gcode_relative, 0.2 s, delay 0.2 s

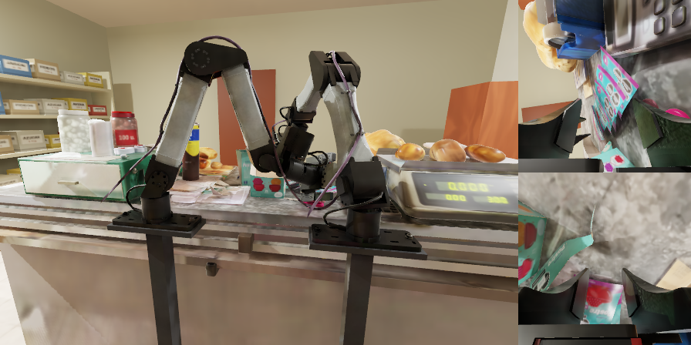R 456 -46 39, 37 35 -86, 69 -72 0, 50. L 245 -169 50, 60 -72 -35, -45 6 -89, 78. Camera -476 -106 243, 96 18 -22, 18 -98 0

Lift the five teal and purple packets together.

T1 G91 G1 X0.1 Y-0.4 Z-5.1 A-0.1 B0.1 C0.0 S50.3
T2 G91 G1 X1.6 Y-4.1 Z-1.2 A-0.1 B-0.1 C0.0 S78.0
